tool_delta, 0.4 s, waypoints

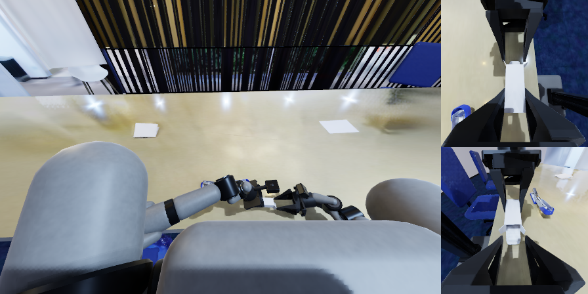R 242 615 261, -95 30 1, 1 1 100, 40. L 166 596 260, 60 80 -1, 0 -1 -100, 31. Base. Camera 672, 0 72 69, 100 0 0

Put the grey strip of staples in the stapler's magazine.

R499498501500500500499 L506500496500492501489
